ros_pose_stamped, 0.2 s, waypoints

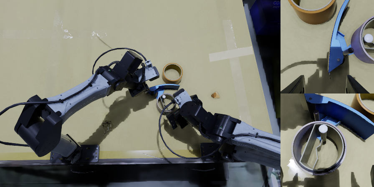R 173 -111 84, 57 39 -72, 59 -81 2, 98. L 267 15 99, 20 -51 -84, -92 -39 1, 45. Camera -49 26 892, 33 1 -94, -1 -100 -2
right_pose: {position: {x: 0.1727, y: -0.1111, z: 0.0844}, orientation: {x: -0.882, y: -0.289, z: -0.356, w: 0.107}}
right_gripper: {position: 0.0982}
left_pose: {position: {x: 0.2665, y: 0.0151, z: 0.0993}, orientation: {x: 0.800, y: -0.528, z: 0.233, w: 0.163}}
left_gripper: {position: 0.0447}

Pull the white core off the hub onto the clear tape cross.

right_pose: {position: {x: 0.1738, y: -0.1099, z: 0.0856}, orientation: {x: -0.883, y: -0.281, z: -0.361, w: 0.109}}
left_pose: {position: {x: 0.2687, y: -0.0040, z: 0.1090}, orientation: {x: 0.779, y: -0.546, z: 0.250, w: 0.181}}
left_gripper: {position: 0.0442}
